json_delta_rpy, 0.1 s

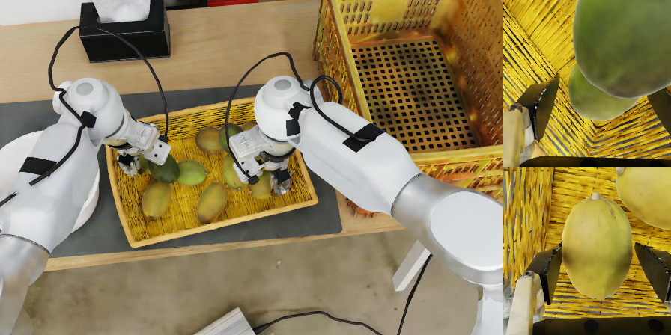R 639 -99 39, 6 7 -100, 94 34 8, 64. L 733 146 37, 23 -14 -96, -82 51 -26, 70. Camera 170 -6 1003, 47 -6 -88, -12 -99 0

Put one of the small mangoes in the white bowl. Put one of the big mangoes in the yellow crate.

{"right": {"grip": 0.50}, "left": {"position": {"x": 0.1, "y": -0.4, "z": -0.1}, "grip": 0.56}}
